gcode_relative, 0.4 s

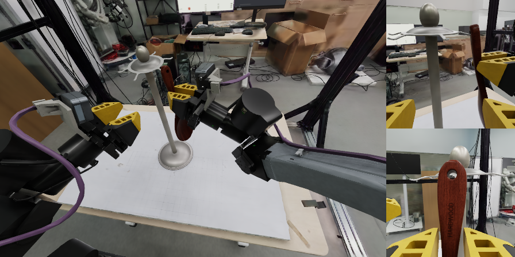R 349 114 346, 34 90 29, 94 -35 -1, 17. L 280 210 342, 88 -45 13, -46 -89 0, 54. Camera 54 6 555, 65 16 -74, 16 -98 -8

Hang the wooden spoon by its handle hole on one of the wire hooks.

T1 G91 G1 X3.2 Y6.2 Z-1.7 A3.0 B-1.0 C0.0 S0.0
T2 G91 G1 X0.0 Y0.0 Z0.0 A0.0 B0.0 C0.0 S55.3
